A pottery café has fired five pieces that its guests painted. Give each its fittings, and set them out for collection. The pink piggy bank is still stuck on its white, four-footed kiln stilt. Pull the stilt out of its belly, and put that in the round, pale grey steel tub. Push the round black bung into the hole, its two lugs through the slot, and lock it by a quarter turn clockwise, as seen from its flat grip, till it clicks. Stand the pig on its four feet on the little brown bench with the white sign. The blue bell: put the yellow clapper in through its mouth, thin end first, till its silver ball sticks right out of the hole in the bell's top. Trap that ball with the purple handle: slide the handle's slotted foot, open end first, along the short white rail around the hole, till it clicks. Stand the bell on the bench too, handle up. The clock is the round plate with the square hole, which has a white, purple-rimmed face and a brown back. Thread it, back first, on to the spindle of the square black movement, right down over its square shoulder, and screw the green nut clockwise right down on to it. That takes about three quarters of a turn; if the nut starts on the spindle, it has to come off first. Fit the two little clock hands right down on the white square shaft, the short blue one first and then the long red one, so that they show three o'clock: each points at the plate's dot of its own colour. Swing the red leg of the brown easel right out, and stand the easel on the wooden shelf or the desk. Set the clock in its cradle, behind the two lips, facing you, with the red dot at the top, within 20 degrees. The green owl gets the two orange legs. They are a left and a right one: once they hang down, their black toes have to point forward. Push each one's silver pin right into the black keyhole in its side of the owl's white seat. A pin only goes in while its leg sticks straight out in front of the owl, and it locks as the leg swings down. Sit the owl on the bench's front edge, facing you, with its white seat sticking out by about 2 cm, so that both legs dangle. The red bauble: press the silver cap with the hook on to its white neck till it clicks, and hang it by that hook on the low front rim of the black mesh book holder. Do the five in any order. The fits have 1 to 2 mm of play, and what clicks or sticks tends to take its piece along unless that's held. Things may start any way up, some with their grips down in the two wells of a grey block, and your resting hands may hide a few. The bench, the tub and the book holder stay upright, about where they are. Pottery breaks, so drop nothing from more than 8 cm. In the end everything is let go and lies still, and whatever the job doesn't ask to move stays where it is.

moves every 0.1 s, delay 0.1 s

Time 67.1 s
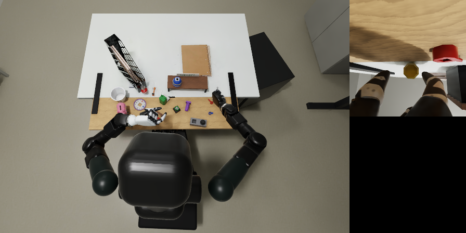C571 R577774388520555581403503522047e602718293 L487705331586509550547446430048e393741292

R497505503
R497503502
R497501501
R498500500
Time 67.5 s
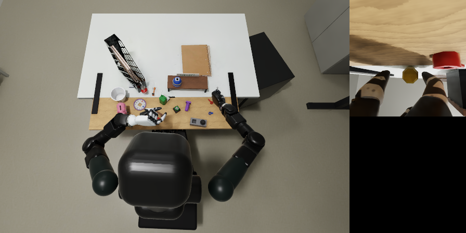C571 R577775389520555581403503522047e601719294 L487705331586509550547446430048e393741292

R498500500
hold
hold
hold
hold
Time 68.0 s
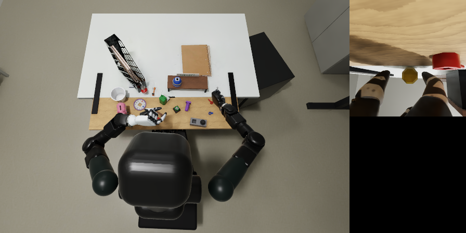C571 R577776389520554581402504522047e601719294 L487705331586509550547446430048e393741292

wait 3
R500500501500501500460
R500500501500500500460
R500500500499500500485
R500500500499500500485
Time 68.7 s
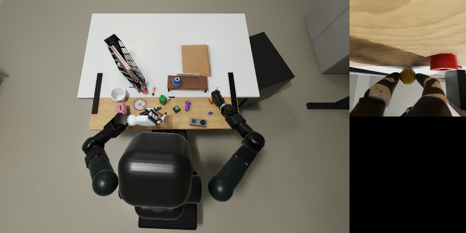C571 R576776389520554581402504522021e601719294 L487705331586509550547446430048e393741291

R500500500500500500485
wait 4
R500479498500501502490 L490500502490499494486
R500459496499501504490 L480500504480498489486
R490459480495503515490 L478504505473497486500
R486466467492506525490 L480506504471498485500
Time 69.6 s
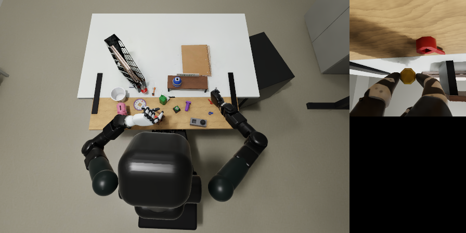C571 R573769386516559579403497522021e604716292 L483704331587510549541429442041e392743287

R481479459488505528490 L483509503470499485500
R481490458485505528490 L485510503469499485500
R480490462485506528490 L487511503469500485500
R478489464485506529490 L488510503469501485500
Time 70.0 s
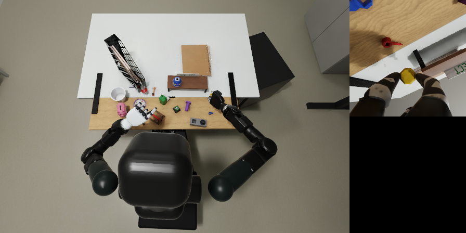C571 R561758373493572569414461533021e611714284 L477706333588513545524405480041e391748278

R476490466484505529490 L489511503469502485500
R476492468483505528490e507502485 L490510503470502486500
R474491471482504528490e505504488 L492511503470503486500
R473488473483504528490 L493511503470504486500
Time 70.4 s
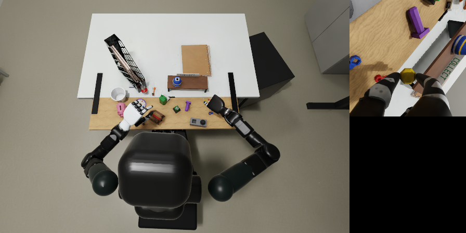C571 R548752359460577550443436552021e613716278 L472711335593514533504405530041e391751271

R472487475483504528490 L495512504470505485500
R471490475481503528490 L496512504471505485500e507507492
R471490476480503528490 L497514505472506485500
R470490478481503528490 L498514505472507484500
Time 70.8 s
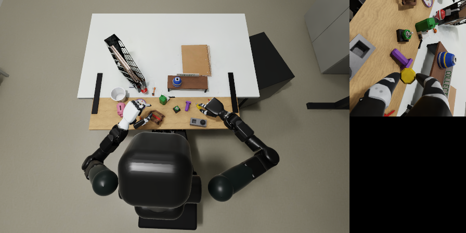C571 R538746351436567538471433568021e613720274 L471715336597508521492424564041e392752268

R470490479481502528490 L500516506472508484500
R469490480480501529490 L501517507473509483500
R468489483480501530490 L503518507474510482500
R467488484480501530490 L504519507475511481500e516510497
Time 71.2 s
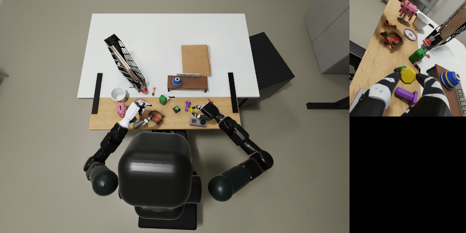C571 R527741344414544525498447585021e609728272 L471721338599491507490458590041e394754267

R467488486480500530490 L507520506476511480500e520512497
R466487487481499530490 L510521506476511479500
R466487490481499530490 L513522505478512479500
R467487492481499531490e459539489 L514522506480511478500
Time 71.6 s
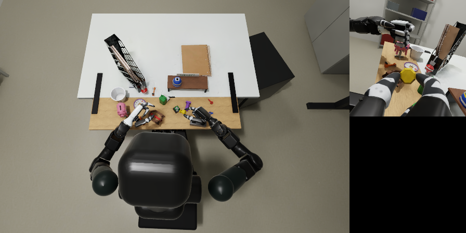C571 R513734339402505517516478596021e599741269 L474729340592462498502498600041e402758266

R467487495482499530490e455538489 L518517505485508482500
R466488494482498529490 L522512504489507485500
R470490498485498525490 L520500502494504491500
R476490502489498522490 L518493502498501497500
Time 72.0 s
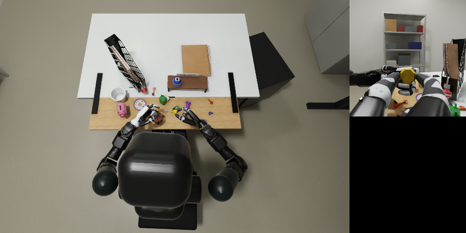C571 R501729338406472517516506599021e585752267 L481735341583444498512515598041e409761266

R483492504492499516490 L510491501
R487493503495499511490 L505495500
R493495502497500506490 L502499500
R498498501499500503490
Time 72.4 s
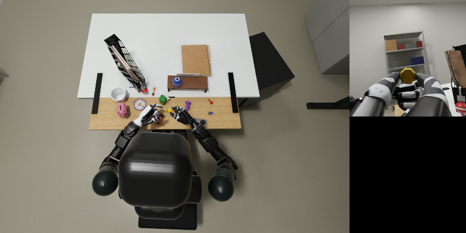C571 R497727339411459518513515598021e576756267 L483733341582443498512515598041e412761267

hold
R502500501
R502499501
hold
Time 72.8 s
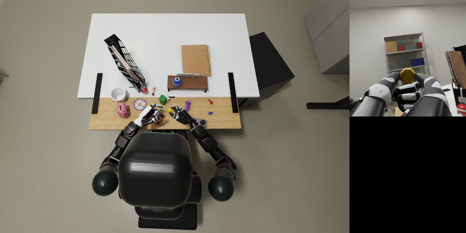C571 R496726339411458519513515598021e575757267 L483733341582443498512515598041e412761267

hold
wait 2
L506493502501501504500
L512487504502503507500
L513484502503503504500
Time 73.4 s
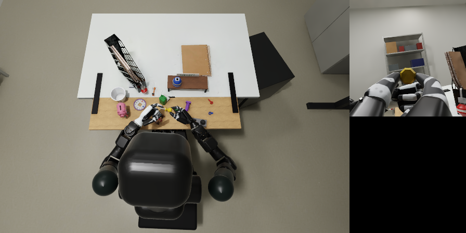C571 R497726340411458519513516598021e575757267 L486731341585447497513515598041e412761269

L511487501
L508492500
L506495500
L503498500
